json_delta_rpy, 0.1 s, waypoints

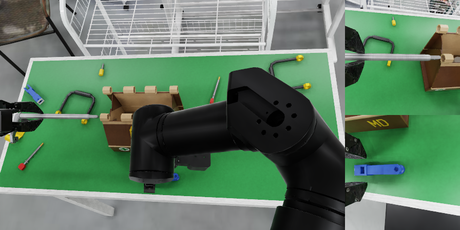R 345 22 69, -2 25 -97, -100 -9 0, 39. L 463 318 192, 43 -27 -86, -90 -1 -44, 14. Camera 157 -198 915, 40 19 -90, 10 -98 -16

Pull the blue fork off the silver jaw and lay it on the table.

{"right": {"position": {"x": -0.5, "y": -3.6, "z": 16.1}, "rotation": {"roll": 0.4, "pitch": 0.4, "yaw": -0.4}, "grip": 0.43}, "left": {"position": {"x": -0.9, "y": 0.1, "z": -0.4}, "rotation": {"roll": 0.0, "pitch": -0.1, "yaw": -0.1}, "grip": 0.00}}
